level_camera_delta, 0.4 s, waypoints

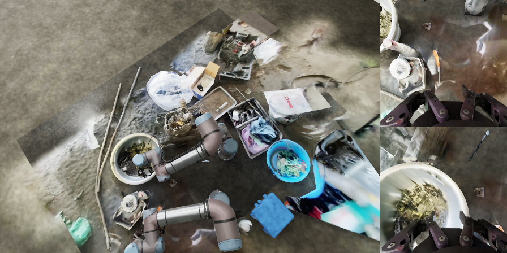R -321 1509 215, 1 100 1, 63 0 -78, 69. L -289 1410 -268, 0 100 0, 73 0 -68, 75. Camera 1683, 0 94 34, 100 0 0

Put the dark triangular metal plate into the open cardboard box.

R637528413499511501504 L500500500500500500501
